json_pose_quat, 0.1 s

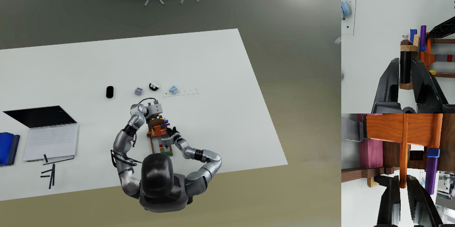R 324 -40 74, 71 44 -56, 58 9 81, 8. L 378 28 200, 15 -45 -88, -99 -12 -11, 14. Camera 24 -35 1083, 38 -3 -93, -7 -100 0
{"right": {"position": [0.324, -0.040, 0.074], "rotation": [0.181, 0.516, 0.716, 0.435], "gripper": 0.008}, "left": {"position": [0.378, 0.028, 0.200], "rotation": [0.117, 0.718, -0.652, 0.214], "gripper": 0.014}}

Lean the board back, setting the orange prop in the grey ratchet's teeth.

{"right": {"position": [0.315, -0.041, 0.074], "rotation": [0.161, 0.528, 0.723, 0.415], "gripper": 0.000}, "left": {"position": [0.358, 0.026, 0.203], "rotation": [0.136, 0.725, -0.644, 0.204], "gripper": 0.000}}
